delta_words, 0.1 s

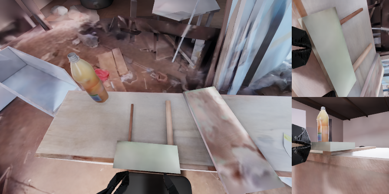R 45 539 -21, -49 0 87, 0 100 0, 0. L -108 536 -13, 45 57 69, 84 0 -55, 0. Camera 560, -5 83 55, 100 6 0

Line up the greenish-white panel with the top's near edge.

R right 1 away 8 tipaway 0 L up 2 away 7 tipaway 0
